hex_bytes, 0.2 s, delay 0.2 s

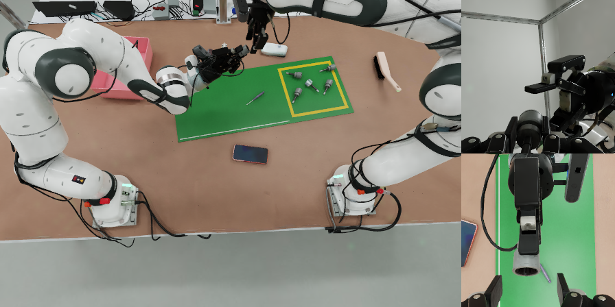R 78 630 608, -18 98 -6, -20 2 98, 60. L 45 654 601, 83 -54 18, -52 -84 -11, 30. Camera 1018, 1 95 31, 100 -1 0

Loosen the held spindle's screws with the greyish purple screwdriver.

7D27FB82C8089C77FF53A800800800800800800FED
